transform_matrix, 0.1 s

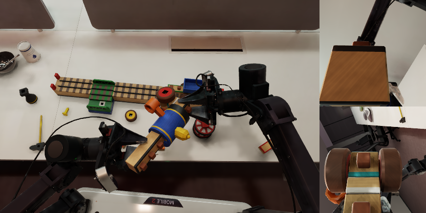R 274 -37 355, -7 97 -22, -32 -23 -92, 31. L 149 54 373, 5 -97 22, -32 -23 -92, 52. Camera 15 5 878, 43 4 -90, 8 -100 0
right matrix: 0.946 -0.318 -0.067 0.274 -0.007 -0.228 0.974 -0.037 -0.325 -0.920 -0.218 0.355; gripper: 0.031
left matrix: -0.946 -0.320 0.054 0.149 0.020 -0.225 -0.974 0.054 0.324 -0.920 0.219 0.373; gripper: 0.052

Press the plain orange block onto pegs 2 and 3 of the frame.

right matrix: 0.946 -0.318 -0.065 0.274 -0.009 -0.227 0.974 -0.037 -0.324 -0.921 -0.218 0.355; gripper: 0.000
left matrix: -0.946 -0.319 0.054 0.149 0.020 -0.225 -0.974 0.054 0.323 -0.921 0.220 0.374; gripper: 0.048
